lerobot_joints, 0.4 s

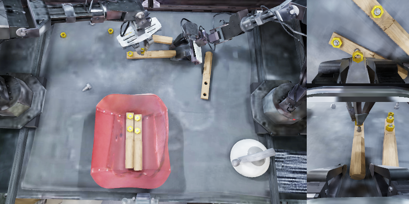R joints -51 23 40 105 47 -148, 214 -89 21, -10 84 -53, 99 10 -2, 40. L joints 26 31 -9 -1 66 -98, 201 23 54, 0 -2 -100, 54 -84 2, 18. Camera -246 -27 831, 30 1 -95, 3 -100 0
{"right_j1.pos": -51.0, "right_j2.pos": 23.0, "right_j3.pos": 40.2, "right_j4.pos": 104.6, "right_j5.pos": 47.3, "right_j6.pos": -148.4, "right_grip.pos": 64, "left_j1.pos": 25.6, "left_j2.pos": 30.9, "left_j3.pos": -8.7, "left_j4.pos": -0.8, "left_j5.pos": 66.3, "left_j6.pos": -98.0, "left_grip.pos": 29}

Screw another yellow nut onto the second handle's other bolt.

{"right_j1.pos": -51.0, "right_j2.pos": 23.0, "right_j3.pos": 40.2, "right_j4.pos": 104.6, "right_j5.pos": 47.3, "right_j6.pos": -148.4, "right_grip.pos": 63, "left_j1.pos": 25.5, "left_j2.pos": 32.0, "left_j3.pos": -8.7, "left_j4.pos": -0.7, "left_j5.pos": 66.4, "left_j6.pos": -114.5, "left_grip.pos": 0}
